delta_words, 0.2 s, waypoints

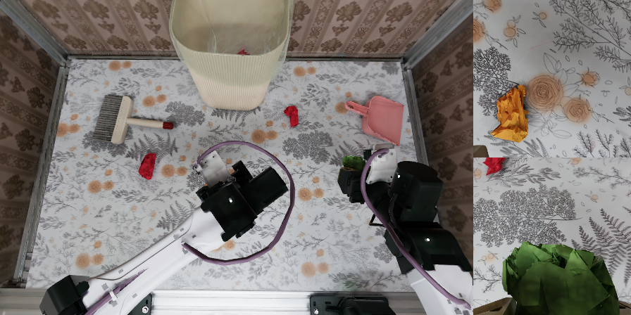R 282 604 125, -8 74 66, 100 2 9, 40. L -37 624 108, -21 84 49, 81 -13 57, 70. Camera 750, 0 97 25, 100 0 0

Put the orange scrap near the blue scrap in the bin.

R left 33 up 64 away 34 tipaway 8 cw 2 close 40 L left 22 down 40 near 22 tipnear 6 ccw 5 tipleft 5 close 1
